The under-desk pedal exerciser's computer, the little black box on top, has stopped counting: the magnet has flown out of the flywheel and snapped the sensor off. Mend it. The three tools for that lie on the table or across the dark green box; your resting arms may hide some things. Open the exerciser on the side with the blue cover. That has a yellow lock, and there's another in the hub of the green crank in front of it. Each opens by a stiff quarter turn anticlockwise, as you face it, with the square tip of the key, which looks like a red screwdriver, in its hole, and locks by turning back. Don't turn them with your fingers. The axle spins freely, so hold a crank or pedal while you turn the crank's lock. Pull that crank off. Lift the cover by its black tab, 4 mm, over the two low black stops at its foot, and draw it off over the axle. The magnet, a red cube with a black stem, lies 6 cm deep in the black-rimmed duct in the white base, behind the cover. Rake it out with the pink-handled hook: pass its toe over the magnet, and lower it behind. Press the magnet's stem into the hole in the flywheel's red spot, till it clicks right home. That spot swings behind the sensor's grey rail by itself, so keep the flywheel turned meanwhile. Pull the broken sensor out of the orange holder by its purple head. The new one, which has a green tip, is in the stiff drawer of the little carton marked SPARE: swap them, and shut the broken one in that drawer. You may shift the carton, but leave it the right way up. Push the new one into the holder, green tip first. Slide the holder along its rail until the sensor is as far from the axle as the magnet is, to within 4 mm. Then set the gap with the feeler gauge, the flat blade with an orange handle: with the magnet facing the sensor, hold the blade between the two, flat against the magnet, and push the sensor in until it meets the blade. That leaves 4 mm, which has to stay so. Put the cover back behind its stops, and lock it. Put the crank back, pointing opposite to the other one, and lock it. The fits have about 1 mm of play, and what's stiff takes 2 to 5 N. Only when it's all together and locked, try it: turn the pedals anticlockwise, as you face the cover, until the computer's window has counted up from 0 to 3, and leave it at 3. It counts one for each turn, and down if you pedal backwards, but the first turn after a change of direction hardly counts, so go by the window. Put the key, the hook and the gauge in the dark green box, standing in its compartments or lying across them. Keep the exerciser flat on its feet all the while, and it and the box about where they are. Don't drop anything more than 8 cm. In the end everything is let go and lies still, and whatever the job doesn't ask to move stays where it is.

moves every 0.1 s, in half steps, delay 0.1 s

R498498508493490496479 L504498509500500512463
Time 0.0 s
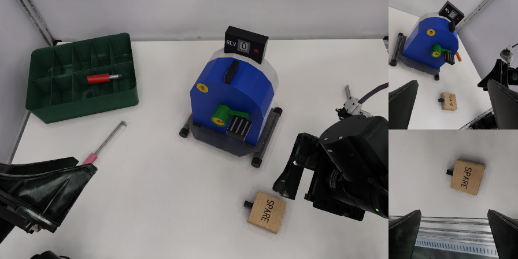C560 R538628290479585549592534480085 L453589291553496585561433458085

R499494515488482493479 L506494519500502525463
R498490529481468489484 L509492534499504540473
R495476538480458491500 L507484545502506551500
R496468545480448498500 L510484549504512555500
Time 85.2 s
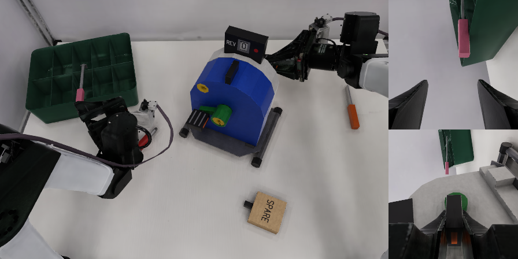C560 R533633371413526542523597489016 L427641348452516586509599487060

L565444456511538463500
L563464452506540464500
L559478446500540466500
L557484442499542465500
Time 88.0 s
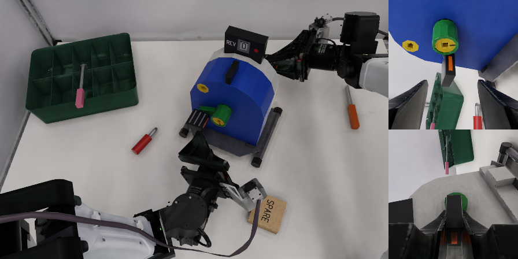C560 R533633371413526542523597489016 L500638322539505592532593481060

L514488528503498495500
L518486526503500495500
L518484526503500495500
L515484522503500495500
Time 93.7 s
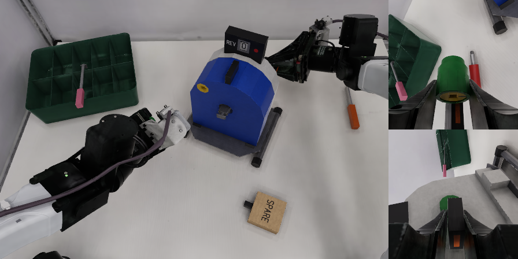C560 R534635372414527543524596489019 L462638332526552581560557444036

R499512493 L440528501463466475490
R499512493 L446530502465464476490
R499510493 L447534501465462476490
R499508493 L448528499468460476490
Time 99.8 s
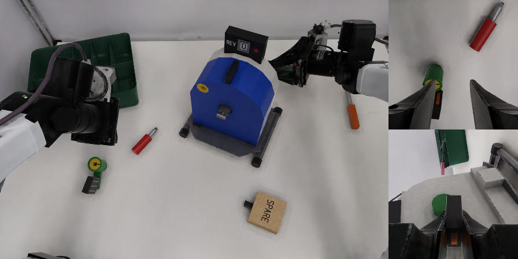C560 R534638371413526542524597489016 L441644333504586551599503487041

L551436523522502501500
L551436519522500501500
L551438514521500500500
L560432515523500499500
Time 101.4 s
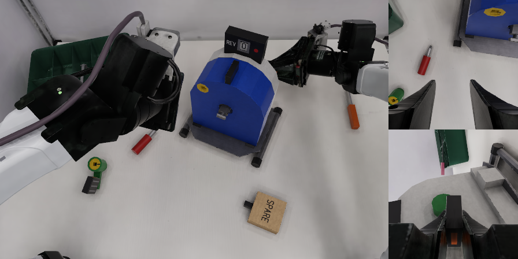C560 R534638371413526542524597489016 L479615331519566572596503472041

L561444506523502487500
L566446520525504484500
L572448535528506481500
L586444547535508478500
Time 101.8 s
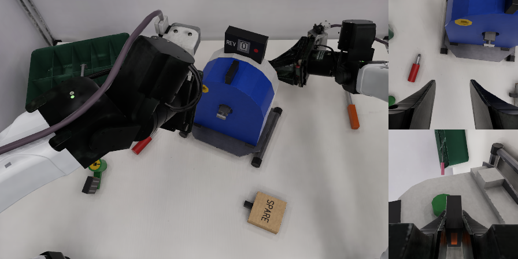C560 R534638371413526542524597489016 L488611330525561575595501468041

L571448541531506481500
L572448544533510482500
L562448550532508483500
L560450553532510483500
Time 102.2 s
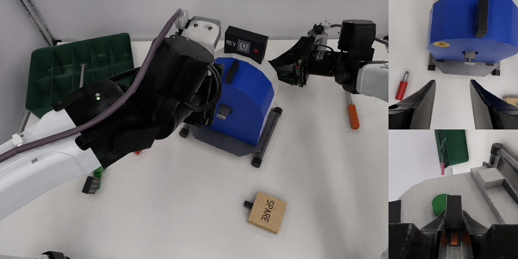C560 R534638371413526542524597489016 L498608333532553579593498463041

L557456550531510485500
L545456538526508487500
L540456531526508487500
L537460529522508489500
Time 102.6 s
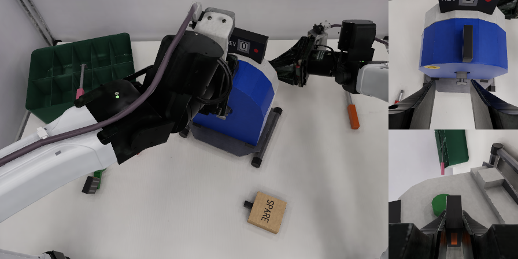C560 R534638371413526542524597489016 L504607338536545582592498460041

L536464526522508489500
L534470525519508490500
L533470523518508492500
L532472520518508492500
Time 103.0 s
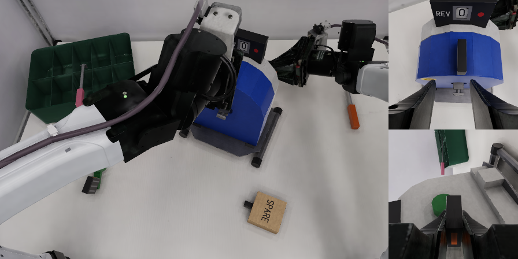C560 R534638371413526542524597489016 L507605341538540583591498459041

L531474519518508492500
L525472516516508491500
L520474513514506492500
L516478509510506494500
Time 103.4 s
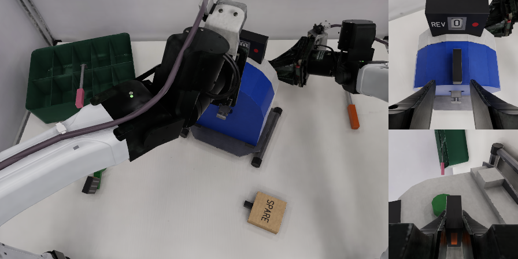C560 R534638371413526542524597489016 L509604342540537584590499457041

L514484508509504496500
L512484507509504496500
L512484507509504496500
L511484506507504495500
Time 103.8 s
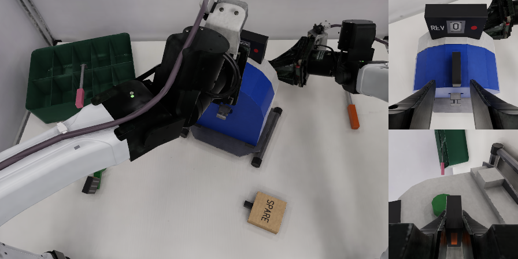C560 R534638371413526542524597489016 L509603343541535584590499457041

L509490505505502496500
L505496503
hold
hold
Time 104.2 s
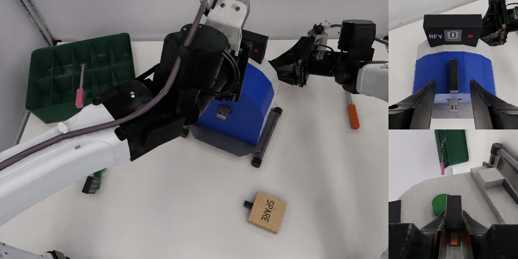C560 R534638371413526542524597489016 L511602343542532585590498456041

L498504499
L498504499
L498504499
L498504499
L498504499
L498504499
L498504499
L498504499
L498504499
L498504499
L498504499
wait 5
L501504503503500499500
L503508506508500498500
L506510510512500495500
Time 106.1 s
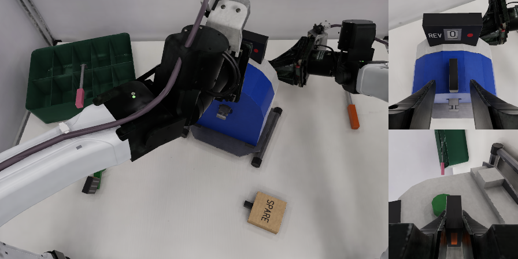C560 R534638371413526542524597489016 L510604343542533584590499456041

L510500515516500491500
L513488518520502488500
L514480521521502486500
L515480522521500486500
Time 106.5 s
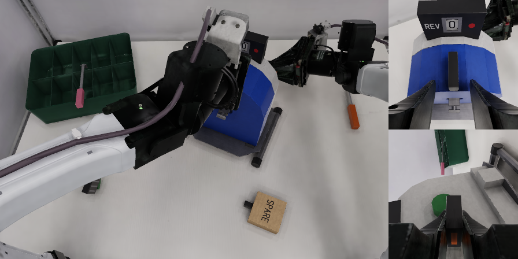C560 R534638371413526542524597489016 L511609344543530585589499455041

L514482524521500486500
L512484525523500487500
L511486522523500487500
L510486524523500487500
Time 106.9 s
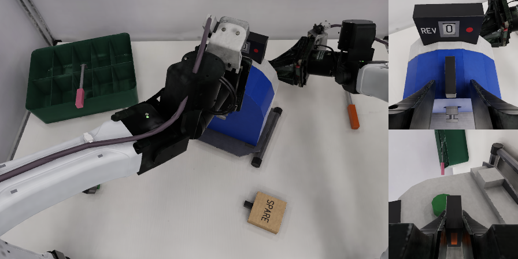C560 R534638371413526542524597489016 L513610345545523587589499454041

L510488524520498488500
L507492524519498490500
L505496523519498490500
L504496518515500493500
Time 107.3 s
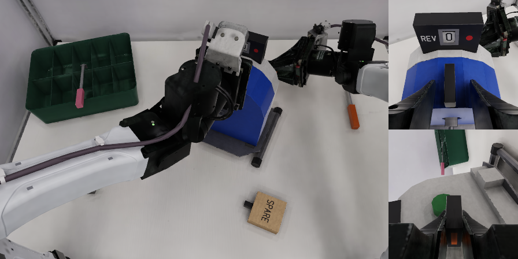C560 R534638371413526542524597489016 L514610348545514588589498455041

L501496514512500495500
L500496512505500498500
L500498509
L500498509
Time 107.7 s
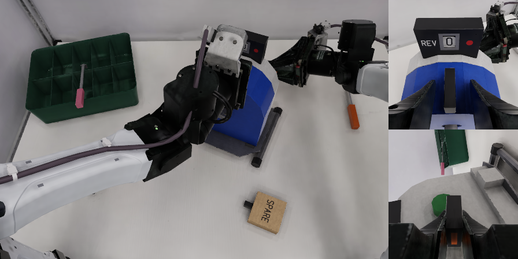C560 R534638371413526542524597489016 L514610348545510589589498455041

L500498509
L498498508
L499498506
L498498504
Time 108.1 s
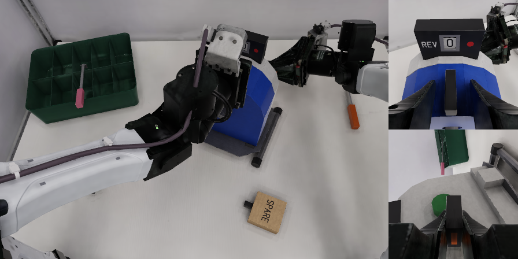C560 R534638371413526542524597489016 L514610350545510589589498455041

hold
L503496499503500499460
L503496499503500499460
L503500499500500500472
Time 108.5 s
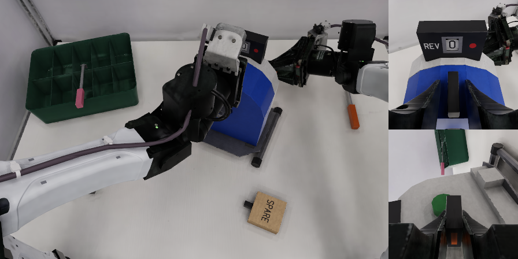C560 R534638371413526542524597489016 L514609350545509589589499455012

L501500498500500500489
L501500498500500500489
L501500498500500500489
L499494497501500498490
L497488496
L498482495503500495490
L497476494503500495490
L497476494503500495490
L497478494503500495490
L497478494503500495490
L497478494503500495490
L497478494503500495490
L497478494503500495490
L497478494
L496478495
L496478495
L495480497
L497480496
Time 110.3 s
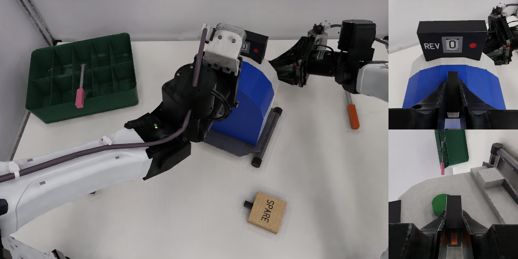C560 R534638371413526542524597489016 L513609350545509589589499455012

L498484499
L500490500
L501494503
L502496501
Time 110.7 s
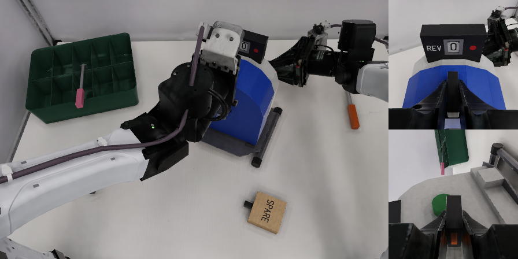C560 R534638371413526542524597489016 L513607349545508589589498455012

L502496501
L502496501
L501496503
L502496501
L502496501
L502496501
L502496501
L502496501
L502496501
L502496501
L502496501
L502496501
L501496503
L501496503
L502496501
hold
hold
L501496503
hold
hold
L502496501
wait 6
L501498498
L500500496
L497500494
L495502493
L496502491
L496502491
L496502491
L494504490
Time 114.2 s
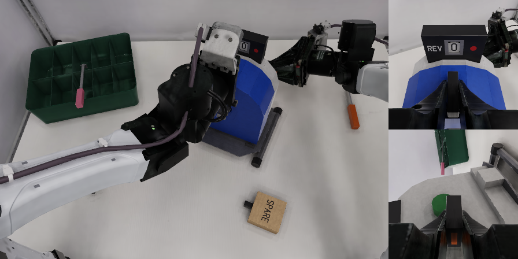C560 R534638371413526542524597489016 L513607349544507589590498456012

L494504490
L494504490
L496504491
L496504491
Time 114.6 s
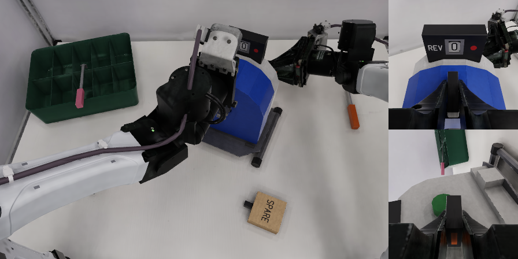C560 R534638371413526542524597489016 L512607349544506589590497456012

L496506491
L498506492
L497506494
L497506496
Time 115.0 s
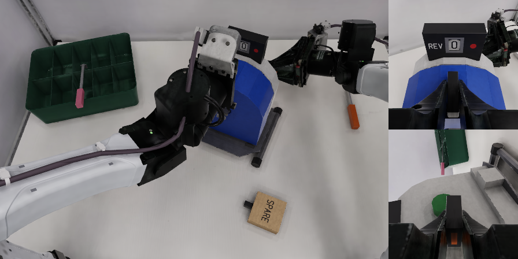C560 R534638371413526542524597489016 L512607348545506589590497456012

L497506496
L497506496
L497506496
L497506496
L497508496
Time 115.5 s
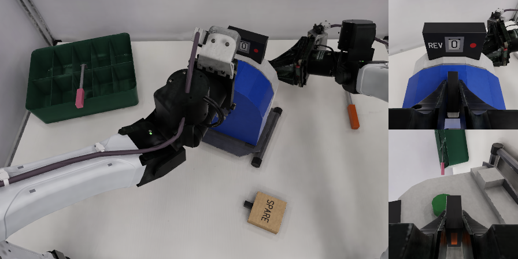C560 R534638371413526542524597489016 L512607348545506589589497455012

L497508496
L497508496
L499508497
L499508497
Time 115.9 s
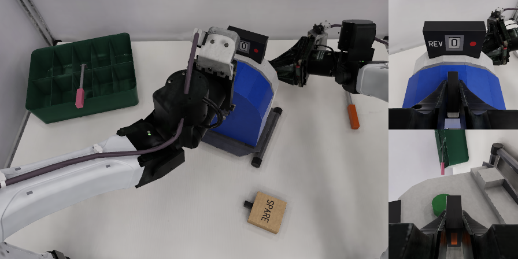C560 R534638371413526542524597489016 L512607347545506589589497455012

L499508497500500504490
L499508497
L499508497
L498508499
L498508499
